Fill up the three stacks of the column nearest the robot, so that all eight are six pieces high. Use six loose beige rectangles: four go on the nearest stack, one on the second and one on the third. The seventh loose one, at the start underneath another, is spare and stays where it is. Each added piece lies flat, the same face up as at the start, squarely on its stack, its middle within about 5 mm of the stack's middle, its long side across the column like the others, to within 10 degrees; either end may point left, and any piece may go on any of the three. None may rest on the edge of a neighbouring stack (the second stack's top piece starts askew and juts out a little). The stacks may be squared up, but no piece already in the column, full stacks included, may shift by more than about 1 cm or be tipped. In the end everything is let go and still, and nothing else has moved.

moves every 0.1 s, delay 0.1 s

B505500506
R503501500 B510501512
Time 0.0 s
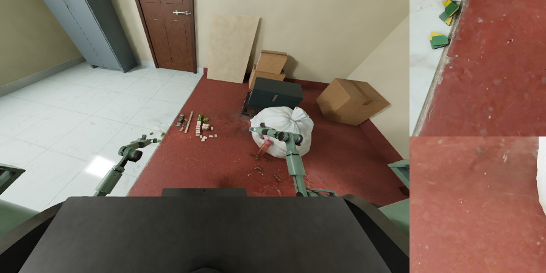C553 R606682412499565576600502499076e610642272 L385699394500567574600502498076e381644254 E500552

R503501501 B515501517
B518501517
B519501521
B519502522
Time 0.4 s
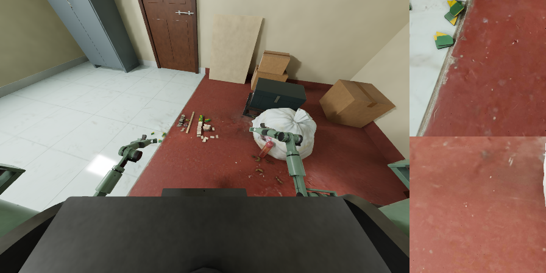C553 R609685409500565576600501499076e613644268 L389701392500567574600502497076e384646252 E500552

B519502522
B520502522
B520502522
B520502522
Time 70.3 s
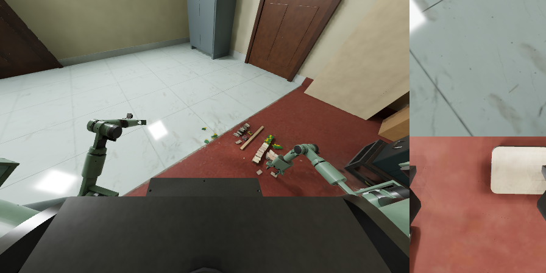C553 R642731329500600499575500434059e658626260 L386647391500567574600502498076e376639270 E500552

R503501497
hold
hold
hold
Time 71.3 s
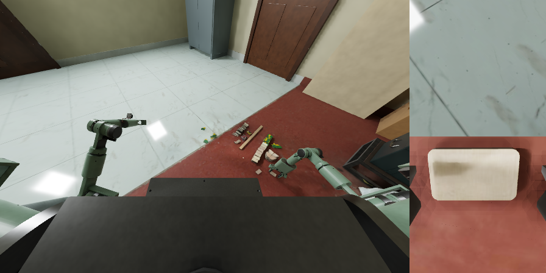C553 R642734329499600500575500434059e659626257 L386647391499567574600502498076e376639270 E500552

R500506501
R500504500
R499503500
R500502500500500499482
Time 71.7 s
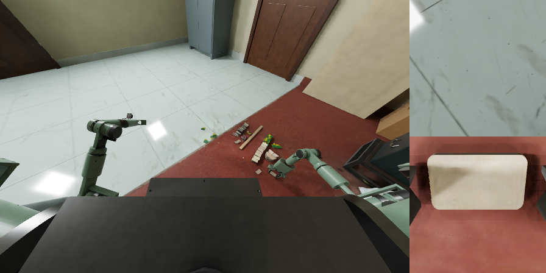C553 R642736330499600500575500434059e658627258 L386647391499567574600502498076e376639270 E500552

R500500500500500499482
R500500500500500500487
R500501500500500500494
R500500500500501500494
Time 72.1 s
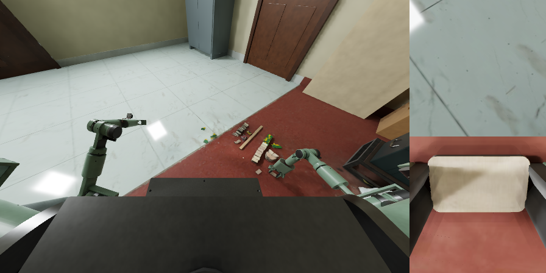C553 R642736330500600500575500434046e658627258 L386647391499567574600502498076e376639270 E500552

R500500500500500500494
R500495500500500500504
R500488500
R500487500500499500500
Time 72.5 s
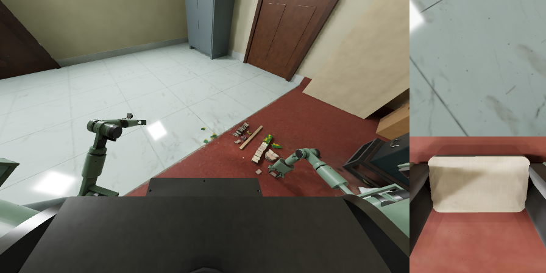C553 R641734330500600500575500434046e658627258 L386647391499567574600502498076e376639270 E500552

R501487500
R501486500500499500500
R500486500500498500500
R500487500
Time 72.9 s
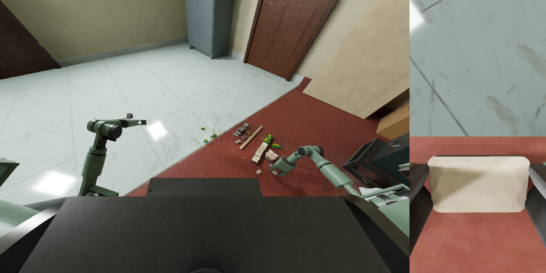C553 R641728330500600500577500436046e661625257 L386647391499567574600502498076e376639270 E500552

R500487500500499499500
R501493500
hold
hold
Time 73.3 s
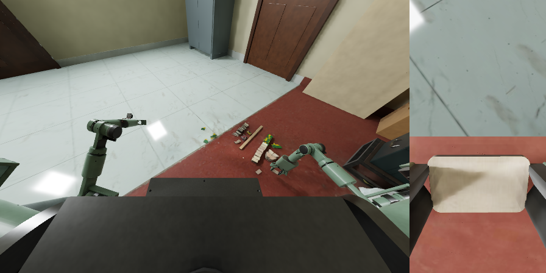C553 R641724330500600500578500437046e661625259 L386647391499567574600502498076e376639270 E500552

hold
R494501510e494504509
R478504536e475513532
R457504562501500501500e455518555
R442498573501498501500e443514567
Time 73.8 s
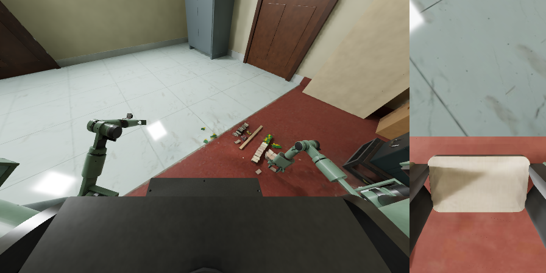C553 R633726344501600500577499436046e652627269 L386647391499567574600502498076e376639270 E500552

R440491566500497501500e444506564
R455490544500497501500e460500544
R481494519e484499518
R497499504
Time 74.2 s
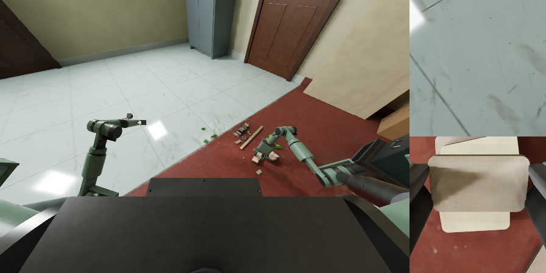C553 R615723363499600500580501439046e636630288 L385647391499567574600502499076e376639270 E500552

hold
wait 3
R500502500
R499503500
R499504501
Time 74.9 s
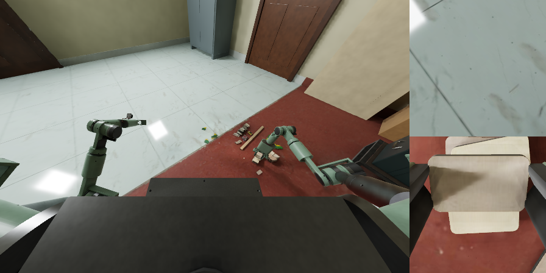C553 R616723363500600500579500439046e635630289 L386647391499567574600502499076e376639270 E500552

R500504501
R500503501
R500502501
R500503500
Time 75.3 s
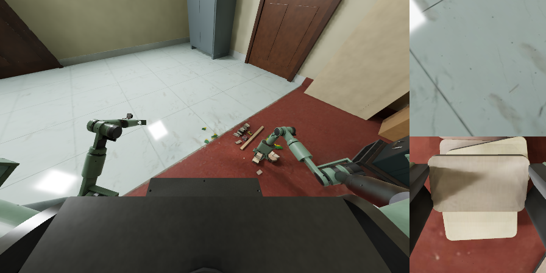C553 R616725363500600500579500439046e635630289 L386647391499567574600502499076e376639270 E500552

R499504500
R499504500
R500504501
R500504501
